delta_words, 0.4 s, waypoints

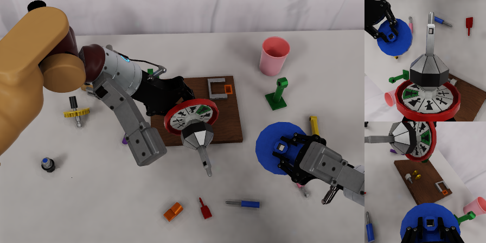R 184 643 326, -59 47 65, 46 -46 76, 24. L 6 600 390, 63 76 16, -73 65 -21, 20. Camera 774, 0 86 51, 100 0 0

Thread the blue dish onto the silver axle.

R right 17 up 30 near 23 tipaway 7 ccw 12 tipright 10 close 24 L right 0 tipaway 0 close 20
